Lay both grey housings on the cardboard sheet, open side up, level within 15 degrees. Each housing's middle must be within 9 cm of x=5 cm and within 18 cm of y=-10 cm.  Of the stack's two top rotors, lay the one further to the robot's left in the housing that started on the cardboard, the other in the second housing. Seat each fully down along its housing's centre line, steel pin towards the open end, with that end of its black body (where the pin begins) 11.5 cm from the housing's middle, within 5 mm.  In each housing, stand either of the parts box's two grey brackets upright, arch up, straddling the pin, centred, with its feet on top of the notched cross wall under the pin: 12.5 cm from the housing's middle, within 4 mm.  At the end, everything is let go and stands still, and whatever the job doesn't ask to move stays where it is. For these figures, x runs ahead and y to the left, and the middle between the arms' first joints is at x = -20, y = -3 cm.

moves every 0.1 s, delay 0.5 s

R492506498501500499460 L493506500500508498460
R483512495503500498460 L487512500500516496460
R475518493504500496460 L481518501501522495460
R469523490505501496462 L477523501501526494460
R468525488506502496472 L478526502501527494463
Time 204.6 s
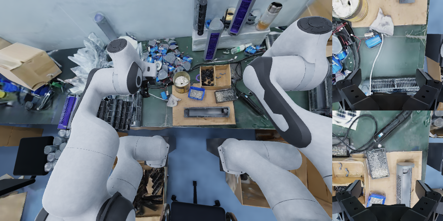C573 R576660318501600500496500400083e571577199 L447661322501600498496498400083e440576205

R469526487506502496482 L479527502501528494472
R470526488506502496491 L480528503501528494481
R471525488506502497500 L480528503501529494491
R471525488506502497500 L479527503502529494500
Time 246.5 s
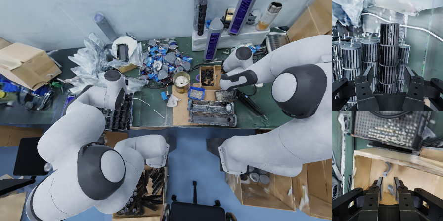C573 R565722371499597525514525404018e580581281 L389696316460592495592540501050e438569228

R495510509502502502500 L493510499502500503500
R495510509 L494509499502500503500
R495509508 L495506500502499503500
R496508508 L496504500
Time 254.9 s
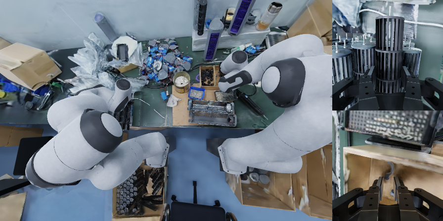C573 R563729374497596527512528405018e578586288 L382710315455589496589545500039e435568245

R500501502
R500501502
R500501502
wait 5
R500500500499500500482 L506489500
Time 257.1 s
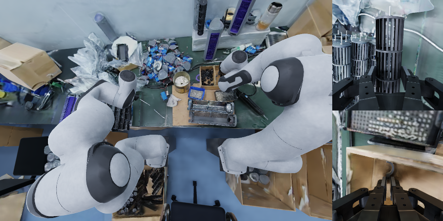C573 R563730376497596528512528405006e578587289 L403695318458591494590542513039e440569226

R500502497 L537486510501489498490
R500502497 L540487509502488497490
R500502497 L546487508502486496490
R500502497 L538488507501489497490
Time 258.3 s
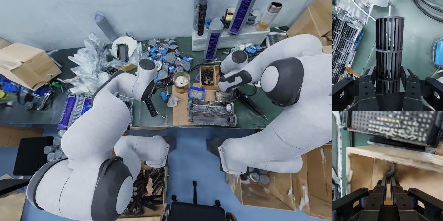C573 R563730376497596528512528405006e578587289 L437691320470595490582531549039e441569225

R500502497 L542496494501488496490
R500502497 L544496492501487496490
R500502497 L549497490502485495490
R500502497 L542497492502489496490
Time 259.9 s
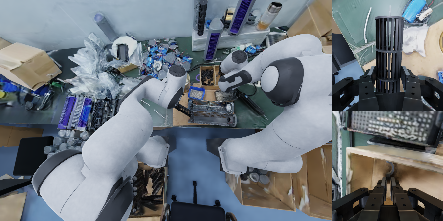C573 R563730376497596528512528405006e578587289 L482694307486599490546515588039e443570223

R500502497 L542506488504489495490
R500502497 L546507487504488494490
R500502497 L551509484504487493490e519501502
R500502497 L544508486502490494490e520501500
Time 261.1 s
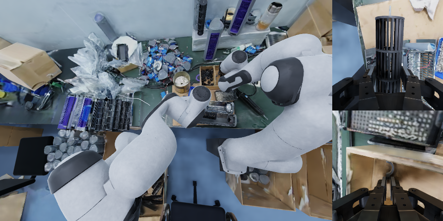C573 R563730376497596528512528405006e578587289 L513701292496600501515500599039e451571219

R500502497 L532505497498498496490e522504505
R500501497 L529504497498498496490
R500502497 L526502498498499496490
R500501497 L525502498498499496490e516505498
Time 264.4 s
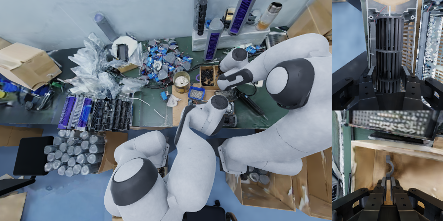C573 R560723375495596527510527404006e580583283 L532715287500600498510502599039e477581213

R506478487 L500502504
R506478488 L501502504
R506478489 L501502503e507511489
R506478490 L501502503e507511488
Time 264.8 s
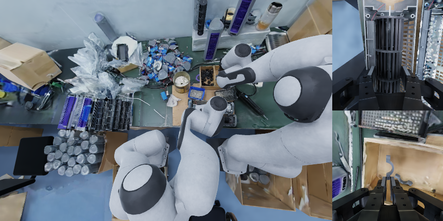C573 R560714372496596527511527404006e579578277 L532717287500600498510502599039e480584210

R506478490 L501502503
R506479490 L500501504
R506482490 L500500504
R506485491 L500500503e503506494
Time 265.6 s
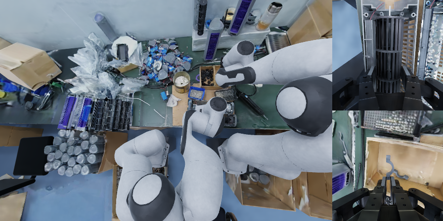C573 R560709370495596527511527404006e577575271 L532719288500600499510501599039e483588206

R506490494
R504492495
R502495497
R500498499
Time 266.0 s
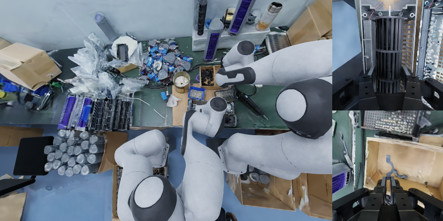C573 R560708370496596527511527404006e577574269 L532718288500600500510500599039e483589205

hold
R499502502
R499503502
R499503502
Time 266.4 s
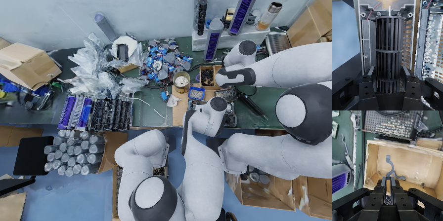C573 R561705368497596528512528405006e575573266 L532718289500600500510500599039e483589205

R499503502
R499503502
R499502502
R499502502
R500501503
R500500503
R500500504
R500499504
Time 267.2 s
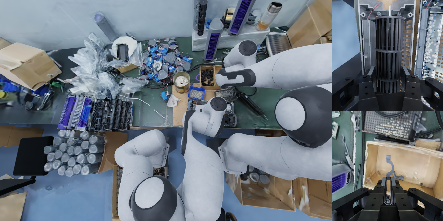C573 R561706368498596527513527405006e575573266 L532718289500600500510500599039e483589205

R500499503
R500499502
hold
hold
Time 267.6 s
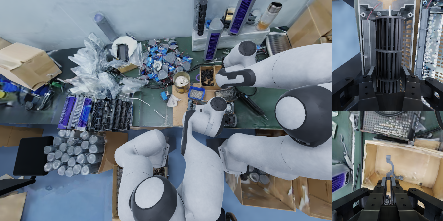C573 R561706368497596527512527405006e575573266 L532718289500600500510500599039e483589205

hold
hold
L500500499500500500514
L500500499500500500508
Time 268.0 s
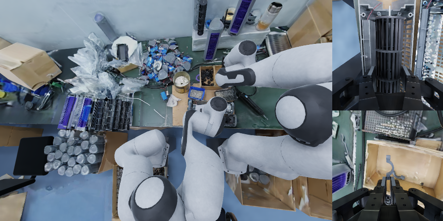C573 R561706368497596527512527405006e575573266 L532718289500600500510500599039e483589205

L500500499500500500508
hold
hold
hold
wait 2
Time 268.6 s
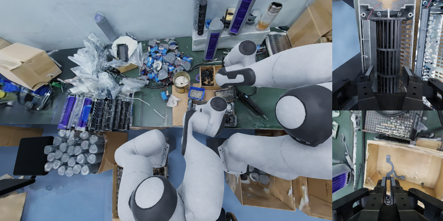C573 R561706368497596527512527405006e575573266 L532718289500600500510500599047e483589205

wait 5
L500485499
L500471500
L495458502
L488453505501501501500e474502474
L473462511501504502500e478504475
L459472516502507503500
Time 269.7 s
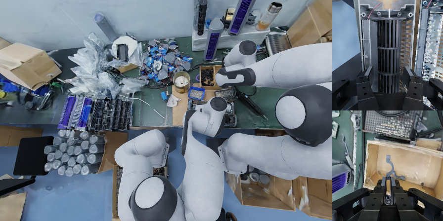C573 R561706368497596527512527405006e575573266 L532718288500600500510500599047e482589204

L451481520503509503500
L447486521503511503500
L446488521503512503500
L446489520502512503500
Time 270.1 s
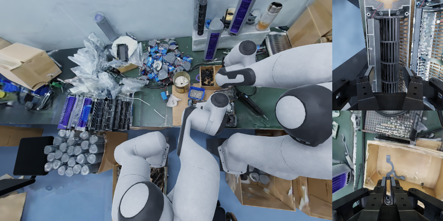C573 R561706369497596527512527405006e575573266 L531705289503600497513503599047e476587201

L458491515502509503500
L459491514502510502500
L457491515502511502500
L452490517502512502500
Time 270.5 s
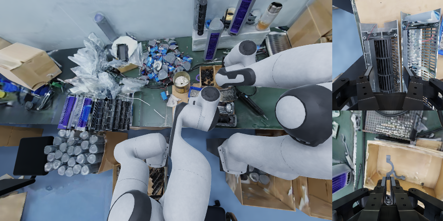C573 R561706369497596527512528405006e575573266 L520701294502600498522501598047e473587198

L459491514501509502500
L459491514501510502500e499503495
L457491515501511503500e501504496
L452489518502512503500
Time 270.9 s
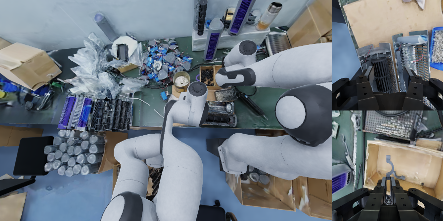C573 R561706369497596527512528405006e575573266 L507699300502600499532501595047e471586198

L458490516502509503500
L457490517501509502500
L455490518501510503500
L450490520501511503500
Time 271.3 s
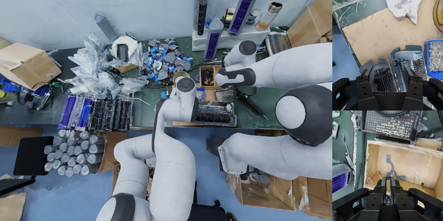C573 R561706369497596527512528405006e575573266 L498697303502600498541501591047e470586199

L458491517500508502500
L457491516500509502500
L456491516500510502500e509497512
L451491518500512502500e509495515
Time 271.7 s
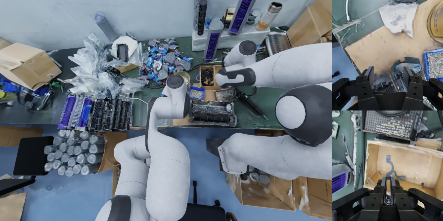C573 R561706369497596527512528405006e575573266 L488695307502600499550500587047e470585199

L459493514500509502500
L457493513500509502500
L456493512499510502500
L451492512499512502500
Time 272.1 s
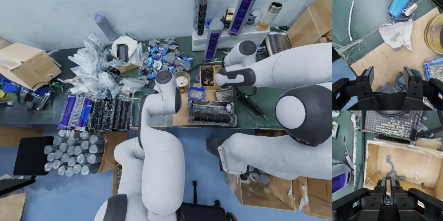C573 R561706368497596527512528405006e575573266 L475693313501600500559499581047e472584202

L459494510499509501500
L458495509499510501500
L455495509499511501500
L450494510500512501500
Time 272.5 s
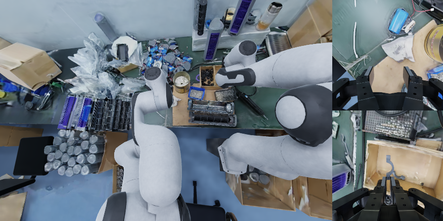C573 R561706368497596527512528405006e575573266 L465691316501600501565499576047e474583205

L458495509500509501500
L456495508500510501500
L454495508501511502500e498491520
L449493508501512502500e497490522
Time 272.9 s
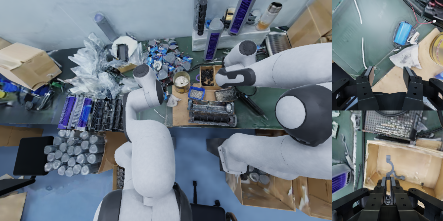C573 R561706368497596527512528405006e575573266 L454689318501600500573500569047e474581209

L457494508501510502500
L455494507501510502500
L453494505501511502500
L447494504501512502500
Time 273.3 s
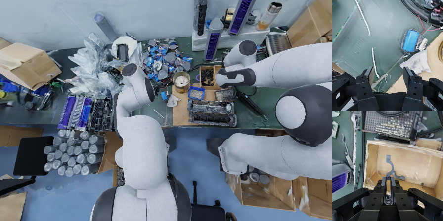C573 R561706368497596527512528405006e575573266 L441687318501600499580499560047e473579213

L455495504501510502500
L454496502501510502500
L453496500501511502500
L447495497501512502500
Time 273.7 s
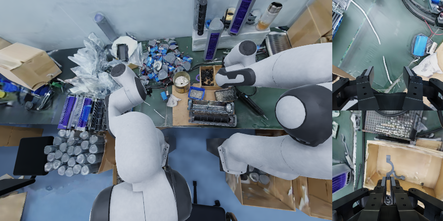C573 R561706368497596527512528405006e575573266 L431686318501600499585499552047e473578216

L455496499501509502500
L453496497501509502500
L452496496500511502500
L446496494500512502500
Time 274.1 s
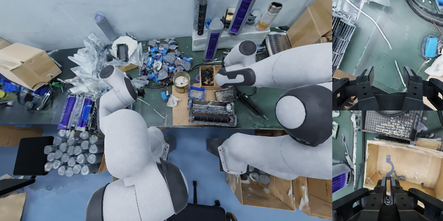C573 R561706368497596527512528405006e575573266 L419685316501600499590499543047e471576219

L454496496500509502500
L452497496501510502500
L451497495501511502500
L445496493501512503500
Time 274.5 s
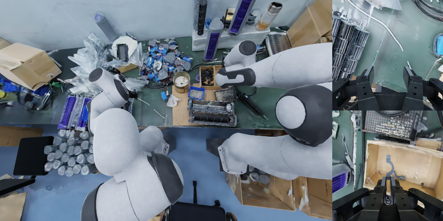C573 R561706368497596527512528405006e575573266 L407684313502600500595499533047e469574223

L453497495500509503500
L451497494500509502500
L450497494500511502500
L446497493500512503500
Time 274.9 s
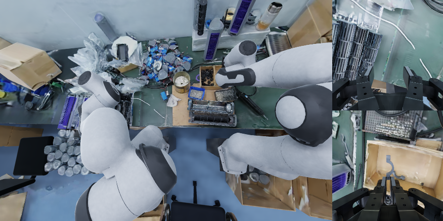C573 R561706368497596527512528405006e575573266 L396683310502600500597498523047e465573226

L451498494500509503500
L455498495500508503500
L460499496499508503500
L462498496499507503500
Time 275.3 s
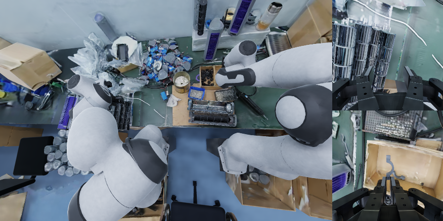C573 R561706368497596527512528405006e575573266 L385682307502600501599498513047e461571229

L465498496499506503500
L468498497500505503500
L472499497500505503500
L474499498500504503500
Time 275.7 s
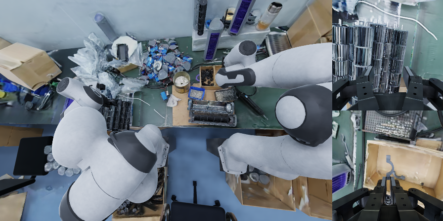C573 R561706368497596527512528405006e575573266 L375681304502600501600498505047e456569232

L475499498499504503500
L475498498499503503500
L475498497499503503500
L478498497500503503500
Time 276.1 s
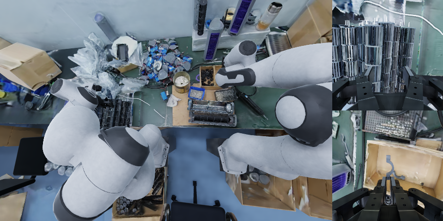C573 R561706368497596527512528405006e575573266 L370681303503600501600497501047e453569234

L481499498500502503500
L483499498499501503500
L485499499499501503500
L485499499499501504500
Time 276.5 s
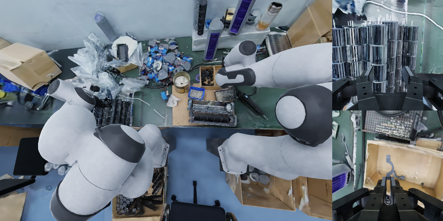C573 R561706368497596527512528405006e575573266 L367681303503600501600497498047e451568235

L486499499499501504500
L488499499
L492500500
L495500500
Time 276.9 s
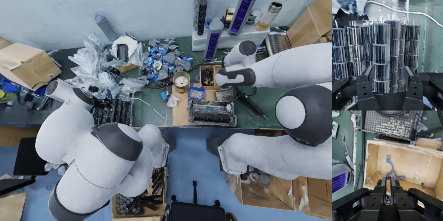C573 R561706368497596527512528405006e575573266 L366681302503600501600497497047e450568235

hold
hold
hold
hold
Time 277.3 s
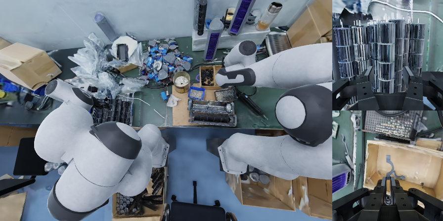C573 R561706368497596527512528405006e575573266 L363681302500600500600500496047e450568236

L501514500501499500515
L501527500501499500515
L502530499501499499512
L504535498
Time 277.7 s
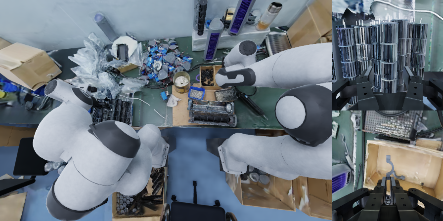C573 R561706368497596527512528405006e575573266 L362681302500600500600500496047e449568237

L504532498
L504529499
L505522499
L505518499
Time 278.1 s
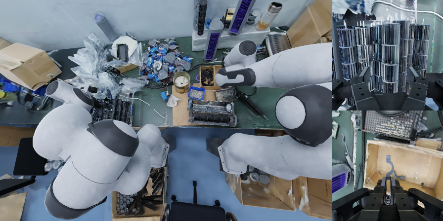C573 R561706368497596527512528405006e575573266 L362686302499600500600501496062e446568238

L504515500
L504513500
L505513500
L505513499
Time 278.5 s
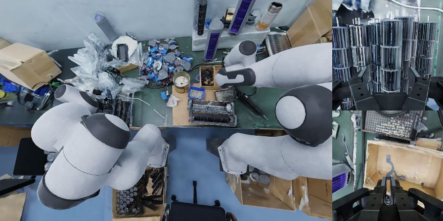C573 R561706368497596527512528405006e575573266 L362694302500600500600500497062e442568242

L505513499
L505513499
L505510499
L505507499
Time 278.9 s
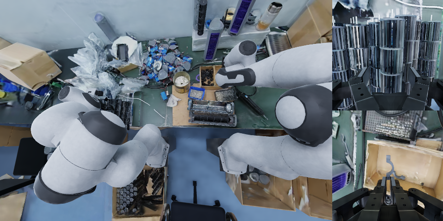C573 R561706368497596527512528405006e575573266 L361697302500600500600500497062e440568243

L505504499
L505502499
L504502500
L504501500
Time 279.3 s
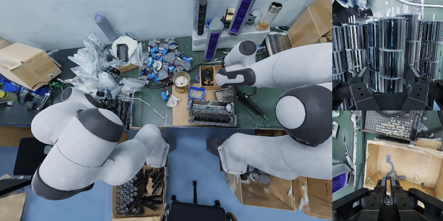C573 R561706368497596527512528405006e575573266 L362700302500600500600500497062e438568244

L503500501
L502499501
L502498501
L501498501
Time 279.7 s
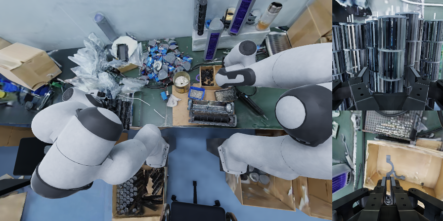C573 R561706368497596527512528405006e575573266 L362701302500600500600500497062e437568245

L501498501
L501498501
L501498501
L501498500
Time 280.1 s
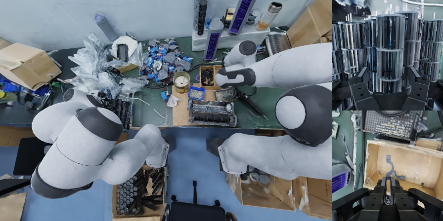C573 R561706368497596527512528405006e575573266 L362701302500600501600500497062e437568245

L502499500
hold
hold
hold
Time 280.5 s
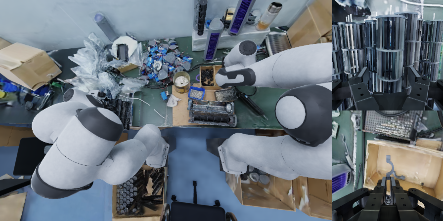C573 R561706368497596527512528405006e575573266 L362701302500600501600500497062e438568245

hold
hold
hold
R501495500496506503494 L500500500500500500460
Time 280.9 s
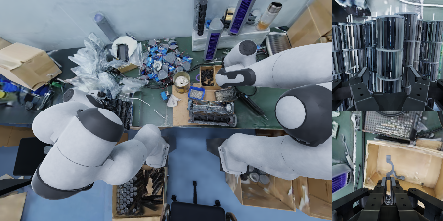C573 R561706368497596527512528405006e575573266 L363701302500600501600500497062e438568244

R502489500493512507494 L500500500500500500460
R503485499489516509494 L500500500500500500460
R503481501488518510494 L500500500500500500460
R504482502488519510494 L501485501500500500460
R504484502488519511494 L502471501500500500461
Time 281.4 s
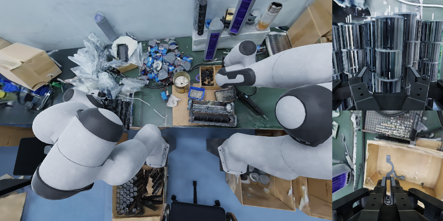C573 R561706368496596526508527404006e575573265 L363701302500600501600500497054e438568244

R504488501487520511494 L509459503499499500461
R504490500487521512494 L515451505499497500461
R503492501488520511494 L527460509499493500490
R503494501489518509494 L538472512499490500490
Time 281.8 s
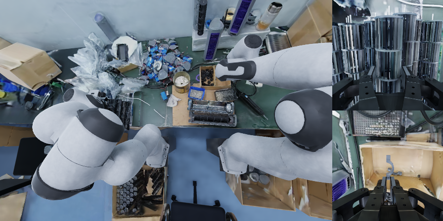C573 R562702367492598518491518402006e574572264 L363700302500600501600500497039e439568243

R503495502489517508494 L545484513499488500490
R502497503492512507494 L537493508499489499490
R502497504492512507494 L538498505498488499490
R502498503492513507494 L539499505498487500490
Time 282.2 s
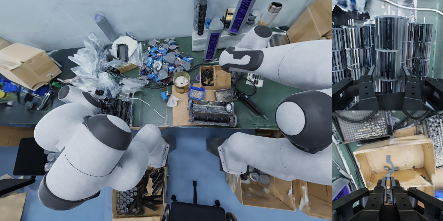C573 R564699366484598510472505404006e574572262 L366690303500600502600500498039e446568239

R503498503490514508494 L544499507498486500490
R502499504492512507494 L538498506498488500490
R503499505492512507494 L540497506499488500490
R502499505491513508494 L541497507499487500490
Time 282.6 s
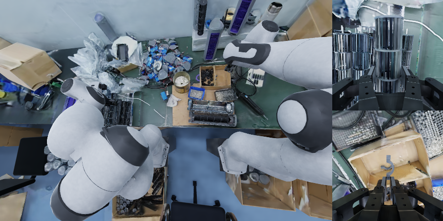C573 R565697365479598506460497408006e575572262 L377686308500600502600500506039e454569234

R503499504490514508494 L545498508499486500490
R503499505492511507494 L537498506498488501490
R503499505492512507494 L538498506498488501490
R502499504491512508494 L539498506498487501490
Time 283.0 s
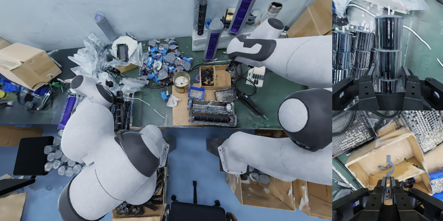C573 R566696364474597503451489414006e576572263 L389687311500600502599499517039e459570231

R503498504490514509494 L544499508498486500490
R503498504491511507494 L537499506498488500490
R502499506493508505494 L538499505498488501490
R501500506495505504494 L540499505498487501490
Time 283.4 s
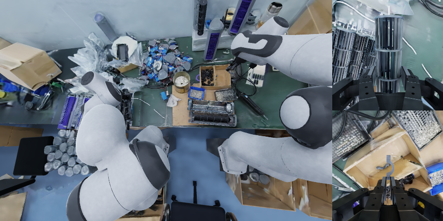C573 R567696363469595500443481420006e577572263 L401687315500600502596499527039e464572227

R499500506496503503494 L544500506498485501490
R499500506497503503494 L537500504498488501490
R500500505497503502494 L538500503499487501490
R500501505497502502494 L540501503499486500490
